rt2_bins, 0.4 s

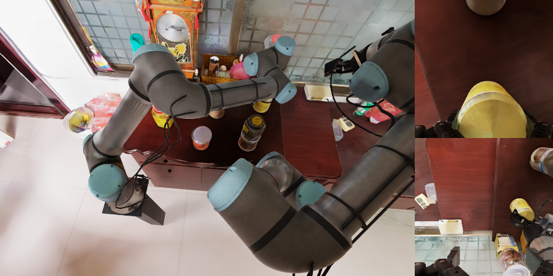R 370 -401 417, 47 2 -88, 1 100 2, 87. L 506 -236 102, 0 1 -100, 33 95 0, 82. Camera -184 7 957, 46 2 -89, 8 -100 2

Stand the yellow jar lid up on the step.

0 128 128 128 128 128 128 1 128 128 128 128 128 128 130
